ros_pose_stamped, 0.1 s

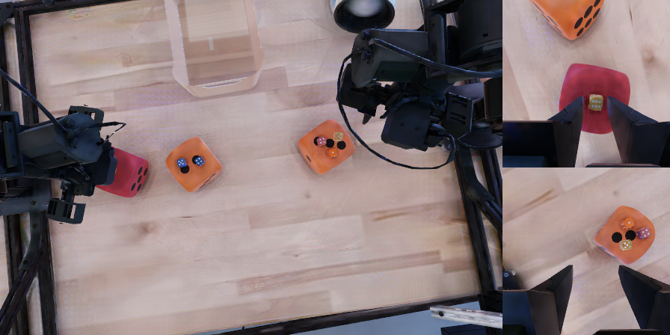R -7 -227 149, -23 12 -97, 44 90 0, 47. L -10 251 103, -8 -25 -97, -95 30 0, 23. Camera -97 -2 703, 9 0 -100, -14 -99 -1
right_pose: {position: {x: -0.0067, y: -0.2272, z: 0.1494}, orientation: {x: -0.222, y: -0.966, z: -0.031, w: 0.127}}
right_gripper: {position: 0.0474}
left_pose: {position: {x: -0.0104, y: 0.2511, z: 0.1025}, orientation: {x: 0.585, y: -0.801, z: 0.077, w: 0.104}}
left_gripper: {position: 0.0227}

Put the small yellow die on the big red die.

right_pose: {position: {x: -0.0069, y: -0.2269, z: 0.1494}, orientation: {x: -0.222, y: -0.966, z: -0.031, w: 0.127}}
right_gripper: {position: 0.0476}
left_pose: {position: {x: -0.0096, y: 0.2533, z: 0.1336}, orientation: {x: 0.586, y: -0.800, z: 0.076, w: 0.103}}
left_gripper: {position: 0.0476}
